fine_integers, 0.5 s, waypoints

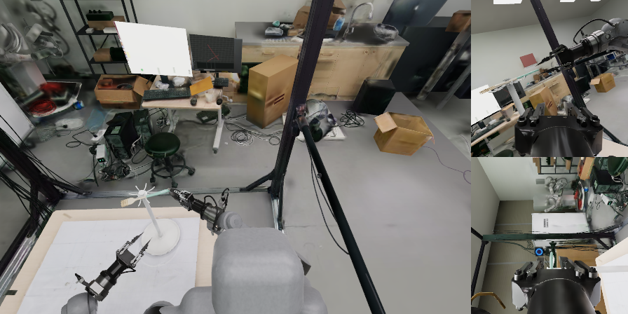R 484 248 421, 53 85 0, -1 0 -100, 29. L 327 340 335, 83 -56 0, -51 -76 -41, 38. Camera -96 16 1249, 68 -5 -73, -5 -100 2
48414,24809,42073,-15248,4413,-4271,2910,32708,33996,33520,18680,-10400,21262,3814

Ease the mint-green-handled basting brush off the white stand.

49373,26157,42109,-15252,4398,-4294,2455,32673,33924,33513,18679,-10371,21252,3748
